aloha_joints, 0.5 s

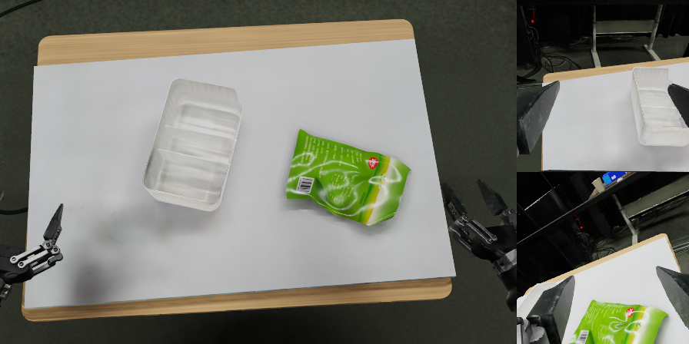R joints -102 73 64 132 54 -30 -15, 405 -306 248, 93 26 -25, 14 -90 -42, 72. L joints 98 -59 -70 -134 -41 34 24, 416 326 298, 91 -28 -31, -29 -96 2, 88. Camera 161 24 1135, 31 -2 -95, -8 -100 0
[1.704, -1.038, -1.219, -2.339, -0.707, 0.585, 0.415, 1.00, -1.787, 1.273, 1.109, 2.297, 0.946, -0.520, -0.263, 0.82]

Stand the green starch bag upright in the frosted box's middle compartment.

[1.704, -1.038, -1.219, -2.339, -0.707, 0.585, 0.415, 1.00, -1.862, 1.308, 0.968, 2.190, 1.200, -0.424, -0.190, 0.65]
